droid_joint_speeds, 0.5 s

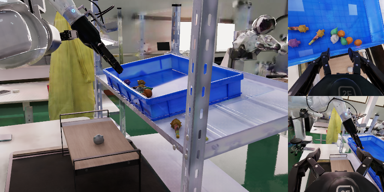R joints 65 -36 -21 76 -42 -82 9, 379 -43 543, 16 98 -12, 98 -14 16, 94. L joints -110 50 62 -71 99 72 -114, 626 173 406, 56 -35 -75, -18 -94 30, 52. Camera 349 -890 620, 32 91 -27, 94 -33 0

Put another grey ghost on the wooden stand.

[0.00, 0.00, 0.00, 0.00, 0.00, 0.00, 0.00, 0.00, -0.01, 0.10, 0.01, 0.21, 0.04, -0.04, -0.01, 0.45]
